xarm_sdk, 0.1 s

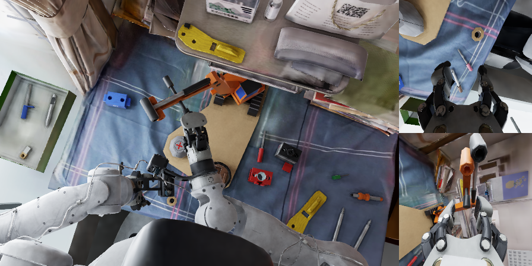R 385 83 311, 85 53 -7, 21 -20 96, 45. L 183 163 88, 8 -25 -96, -95 -31 0, 56. Camera 218 8 1192, 16 4 -99, 27 -96 0
right.set_servo_cartesian([384.5, 82.7, 311.5, 94.5, -16.4, 120.5])
right.set_gripper_position(320)
left.set_servo_cartesian([183.1, 163.0, 88.4, 180.0, -15.3, -71.6])
left.set_gripper_position(398)

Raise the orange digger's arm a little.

right.set_servo_cartesian([391.5, 84.9, 312.3, 94.4, -16.7, 120.6])
right.set_gripper_position(312)
left.set_servo_cartesian([183.2, 162.8, 88.5, 180.0, -15.3, -71.6])
left.set_gripper_position(393)
